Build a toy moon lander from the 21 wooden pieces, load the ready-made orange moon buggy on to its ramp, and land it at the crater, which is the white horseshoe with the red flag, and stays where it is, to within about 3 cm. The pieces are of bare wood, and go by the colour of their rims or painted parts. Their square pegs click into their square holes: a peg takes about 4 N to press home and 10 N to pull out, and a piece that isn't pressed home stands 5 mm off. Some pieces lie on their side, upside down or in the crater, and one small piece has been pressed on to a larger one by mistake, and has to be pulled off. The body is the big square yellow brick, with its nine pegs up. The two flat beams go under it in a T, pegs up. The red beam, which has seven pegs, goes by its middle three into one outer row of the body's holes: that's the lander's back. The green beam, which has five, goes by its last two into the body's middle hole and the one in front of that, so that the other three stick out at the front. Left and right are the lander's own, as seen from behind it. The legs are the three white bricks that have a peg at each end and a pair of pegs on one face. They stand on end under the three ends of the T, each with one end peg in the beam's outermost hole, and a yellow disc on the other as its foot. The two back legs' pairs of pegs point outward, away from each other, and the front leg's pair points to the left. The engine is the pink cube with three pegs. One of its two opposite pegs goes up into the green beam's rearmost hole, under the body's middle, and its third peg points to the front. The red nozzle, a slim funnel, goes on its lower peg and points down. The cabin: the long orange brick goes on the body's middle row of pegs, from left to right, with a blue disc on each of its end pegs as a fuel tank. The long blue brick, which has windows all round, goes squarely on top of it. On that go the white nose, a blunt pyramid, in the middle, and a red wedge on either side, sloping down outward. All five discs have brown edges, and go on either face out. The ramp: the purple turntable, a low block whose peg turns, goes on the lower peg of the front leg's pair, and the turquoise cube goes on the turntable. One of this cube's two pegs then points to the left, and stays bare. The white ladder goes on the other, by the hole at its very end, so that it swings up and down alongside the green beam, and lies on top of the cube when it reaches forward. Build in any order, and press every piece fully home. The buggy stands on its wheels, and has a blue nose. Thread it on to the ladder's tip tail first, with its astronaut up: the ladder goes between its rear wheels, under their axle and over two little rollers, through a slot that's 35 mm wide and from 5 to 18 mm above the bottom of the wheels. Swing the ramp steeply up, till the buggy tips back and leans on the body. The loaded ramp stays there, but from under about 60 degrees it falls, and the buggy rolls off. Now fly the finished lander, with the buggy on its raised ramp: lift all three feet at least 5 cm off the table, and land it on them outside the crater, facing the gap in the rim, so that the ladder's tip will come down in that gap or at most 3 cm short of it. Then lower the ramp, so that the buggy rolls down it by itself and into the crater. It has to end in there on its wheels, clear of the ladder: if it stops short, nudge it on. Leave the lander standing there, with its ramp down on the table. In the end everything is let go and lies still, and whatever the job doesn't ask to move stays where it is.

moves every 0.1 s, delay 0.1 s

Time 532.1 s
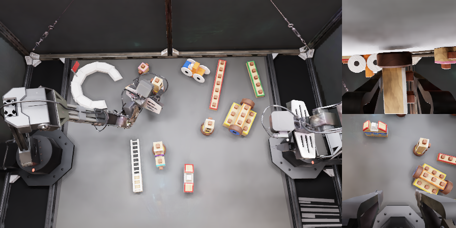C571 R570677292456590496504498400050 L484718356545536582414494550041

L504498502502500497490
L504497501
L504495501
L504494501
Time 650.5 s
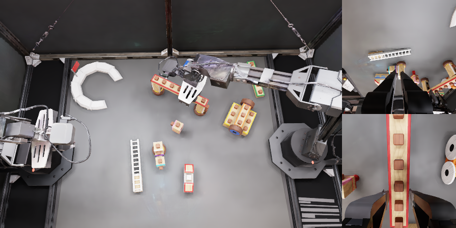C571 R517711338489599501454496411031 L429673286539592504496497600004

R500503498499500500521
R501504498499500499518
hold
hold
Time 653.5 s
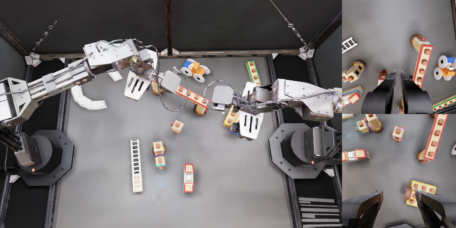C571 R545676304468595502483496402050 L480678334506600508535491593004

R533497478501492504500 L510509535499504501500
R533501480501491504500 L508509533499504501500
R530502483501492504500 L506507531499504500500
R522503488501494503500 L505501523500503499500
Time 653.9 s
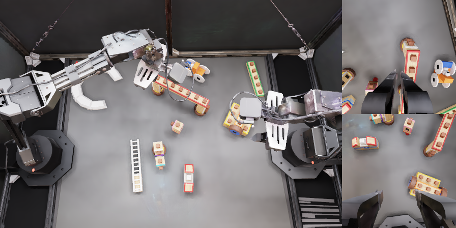C571 R556674297462593499492496400050 L484686345502600505541495591004

R517503491501495502500 L502501517
R515506493500496501500 L502500513501502498500
R514506494500496501500 L502498510501502497500
R511505494500497501500 L500497510501501497500
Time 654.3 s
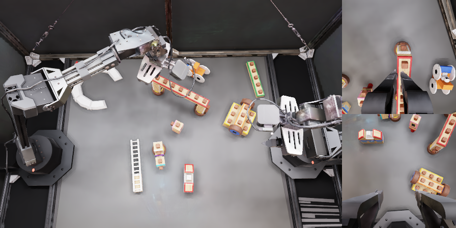C571 R563675294458591498498496400050 L485691350499600504544497590004

R508505495500497500500 L500494510501500497500
R507504496501497500500 L500494509501500497500
R507504496501497500500 L500492507501501497500
R506504496 L500493508501500497500
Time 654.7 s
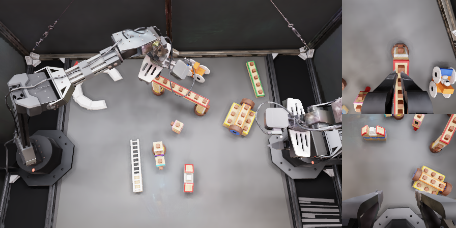C571 R567676293457590496501497400050 L485694352499600503544497590004

R506505496500498500500 L500492508501501497500
R504503498 L500490507502500497500
R501502499 L500487506502500496500
R499503500 L500485505502500496500
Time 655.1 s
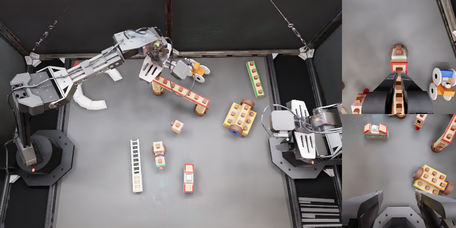C571 R569676292455589496503497400050 L485696353499600503545498589004

R499503500 L499487505502500497500
R498502500 L499486503501500497500
R498502500 L498486504
R498502500 L499486504501500497500
R498503500 L498486504501500497500
R498502500 L499484504501500497500
R498502500 L499485504501500497500
R498502500 L499486504501500497500
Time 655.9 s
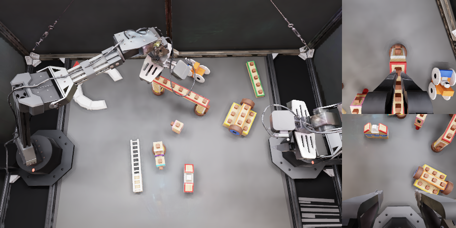C571 R569676292455589496503497400050 L486697353499600503545497589004

R498502500 L499485504502500496500
R498502500 L499485504502500497500
R498503500 L499485503502500497500
R498502500 L498485504501500497500
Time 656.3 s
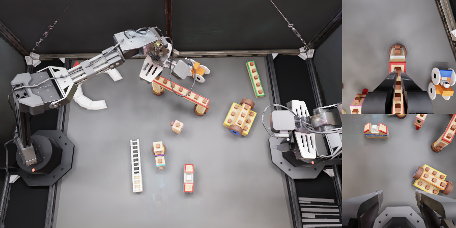C571 R569676292455589496503497400050 L486697353499600504545497589004

R498501500 L498486504501500497500
R498502500 L498486504501500497500
R497502500 L499485503501500497500
R498502500 L497489502
R498502500 L495494502500500498500
R498502500 L495495501
R498502500 L496495502
R498502499 L495496502
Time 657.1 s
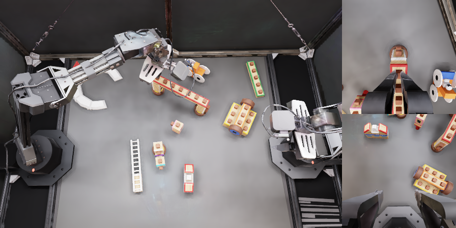C571 R569676292455589496503497400050 L485698353499600503545498589004

R498503500 L496496503
R498502500 L495502501499500499500
R498502500 L494509499497500501500
R497502500 L493511498496500502500
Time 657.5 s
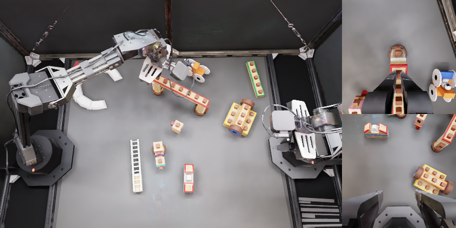C571 R569676292455589496503497400050 L485699353500600504545497589003

R498502500 L493513497496500502500
R498502500 L492514498496500502500
R498502499 L493515497496500503500
R498502500 L492515497496500503500
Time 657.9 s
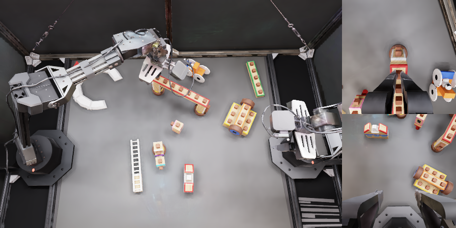C571 R569676292455589496503497400050 L485699353501600503544497590003

R498503500 L492515497497500503500
R498502500 L492515498497500503500
R498502500 L492515498497500503500
R498503500 L493506499498500502500
R498502500 L495498499500500500500
R498502500 L494502500499500501500
R498502499 L494506499
R498502500 L493509499498500502500
R498502500 L494511498497500503500
R498502500 L493513498497500503500
R498502500 L494513497497501503500
R497501500 L493512499497500503500
R498502500 L493512499497500503500
R498503500 L493513499497500503500
R498502500 L493512499497500503500
R498502500 L493513499497500503500
R498502500 L493513498497500503500
R498502500 L493512498497500502500
R498502501 L494512498497500503500
R497502500 L493513499497500503500
R498502500 L493511499497500502500
R498501500 L493512499497500503500
R498502500 L493512498497500503500
R498502501 L493512499497500503500
R498502500 L496493500499500499500
R497501500 L499472503502500495500
R497501500 L499473503502500496500
R498502500 L499473503502500496500
R498501500 L501477502503500498540
